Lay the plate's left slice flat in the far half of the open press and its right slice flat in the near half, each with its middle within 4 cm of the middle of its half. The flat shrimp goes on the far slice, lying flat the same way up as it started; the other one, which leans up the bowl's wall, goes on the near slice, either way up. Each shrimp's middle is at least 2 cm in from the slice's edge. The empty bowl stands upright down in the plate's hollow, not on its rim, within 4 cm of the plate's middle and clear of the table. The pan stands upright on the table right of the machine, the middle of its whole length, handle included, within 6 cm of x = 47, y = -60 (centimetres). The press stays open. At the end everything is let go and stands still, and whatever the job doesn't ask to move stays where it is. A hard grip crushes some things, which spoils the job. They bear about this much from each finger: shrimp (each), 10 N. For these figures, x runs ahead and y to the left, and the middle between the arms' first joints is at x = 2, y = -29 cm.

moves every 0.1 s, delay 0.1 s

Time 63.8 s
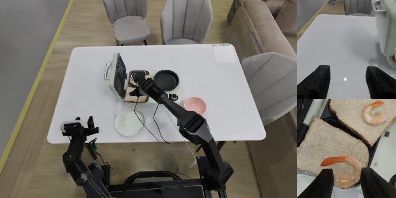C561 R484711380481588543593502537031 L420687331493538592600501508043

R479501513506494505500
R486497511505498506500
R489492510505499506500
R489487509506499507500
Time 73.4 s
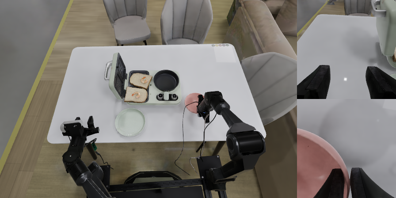C561 R566722351498599512512512401006 L420687331493538592600501508043

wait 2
R490492491500496500495
R479484482499492499495
R460479472499486498495
R446479466499481498495
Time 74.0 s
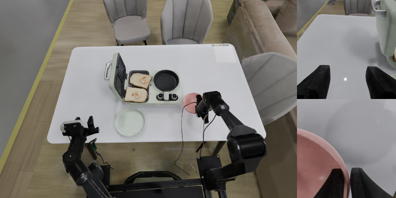C561 R562718348498599512518513402006 L420687331493538592600501508043

R435485470500479499495
R429491476500478500495
R426498484501478501495
R423503490502478501496
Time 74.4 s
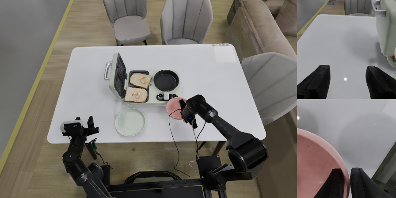C561 R539712338495599512542513410006 L420687331493538592600501508043

R423509493501480501496
R422511495502480502496
R421511497502481503496
R420510499503481504496
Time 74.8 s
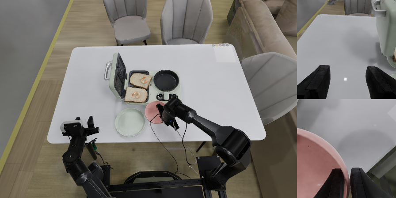C561 R513714335491599511562514423006 L420687331493538592600501508043

R424508501503482504496
R428506502503482504496
R444511503502486503496
R458515503502489503496
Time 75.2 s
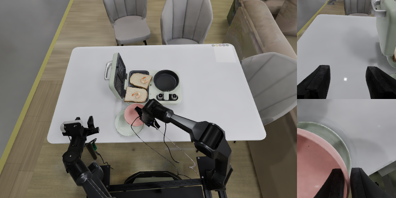C561 R489718336486598512576518437006 L420687331493538592600501508043

R476520501501493502496
R487521501501496503496
R491514502501498504496
R493509502501499504496
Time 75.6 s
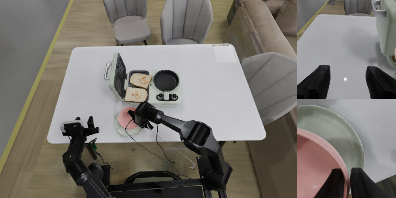C561 R482727336486599510580517443006 L420687331493538592600501508043

R494505502501499504496
R495503502501500504496
R496500501501500504526
R496498501501500503526
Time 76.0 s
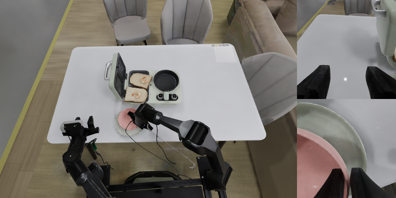C561 R481730337486598510581517443009 L420687331493538592600501508043

R496495501501500503517
R497494501501500503500
R497491501501500503500
R498487500501500503500
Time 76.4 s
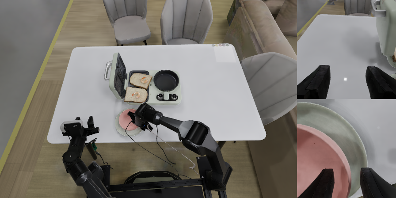C561 R481731337486598510580518443029 L420687331493538592600501508043

R499478499501500503500
R501469498501500503500
R501461498501500503500
R502458497501500503500
R501469497501500503500
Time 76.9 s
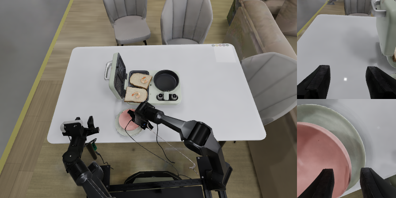C561 R482724336485598510580518443029 L420687331493538592600501508043

R500480497
R499488498
R498490499
R498490499
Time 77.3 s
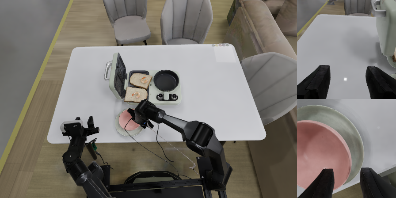C561 R482720336485598511580518443029 L420687331493538592600501508043

R498490499
R498492499
R499494499
R499497500
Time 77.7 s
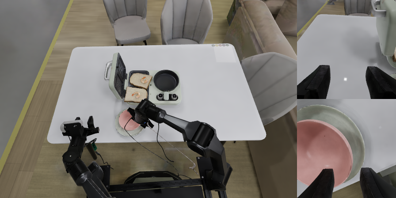C561 R482718336484598511580520443029 L420687331493538592600501508043

hold
hold
hold
R511500511504496498500
R523500522508493495500
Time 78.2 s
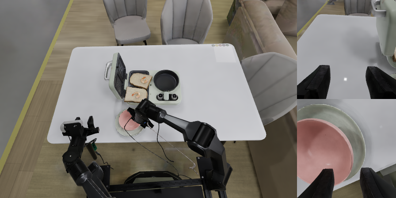C561 R482718336483598511580520444029 L420687331493538592600501508043

R539494537514487491509
R550489551518484487509
R555483558520482485510
R556480559521481483507
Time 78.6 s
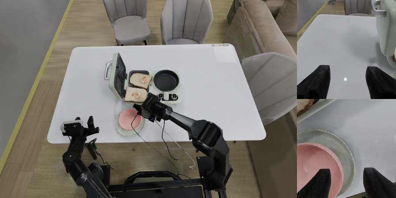C561 R494715346490597521589519458039 L420687331493538592600501508043

R554482557520482483514
R551485556519484483511
R545491551517486485505
R539496546516487487500
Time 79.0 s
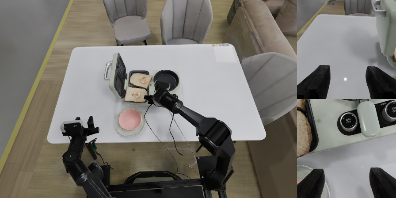C561 R511708363500593538597509478053 L420687331493538592600501508043

R531501538514488490500
R524503532512490492500
R514502522509493495500
R507500515506495497500
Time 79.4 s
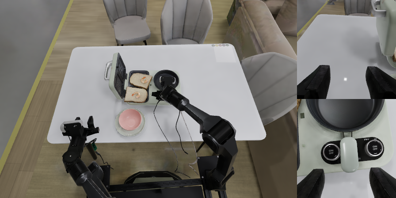C561 R520709373504588548599502489053 L420687331493538592600501508043

R503499510505497498500
R502498508504497498500
R502498508504498498500
R502498508504498498500
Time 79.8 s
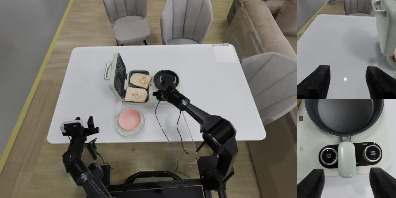C561 R521709374503587549600501491053 L420687331493538592600501508043

R502499506503499499500
R502500504
R501500502
hold
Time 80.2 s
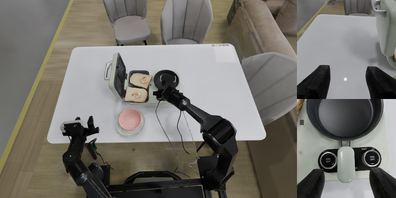C561 R522709375504586552600500492053 L420687331493538592600501508043

hold
hold
R500511504
R499521508
R499527509
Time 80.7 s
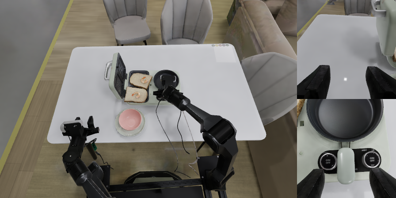C561 R522710376503585553600501493053 L420687331493538592600501508043

R500529508
R500526506
R500522505
R500515502
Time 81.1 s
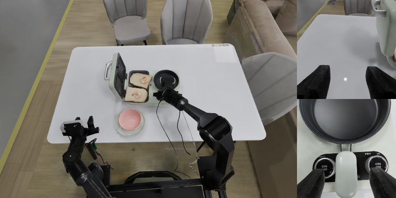C561 R522717379504585552600500493053 L420687331493538592600501508043

R500509501
R500505500499501500460
R501504499499501500460
R501504500499501500461
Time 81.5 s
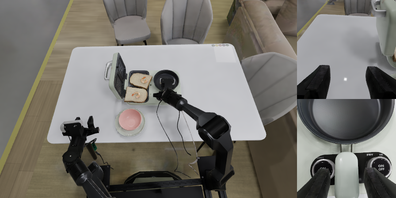C561 R522720379503585553600500493034 L420687331493538592600501508043

R501504499499501500472
R500503499499501500472
R500503500499501500472
R500496500
R500489500
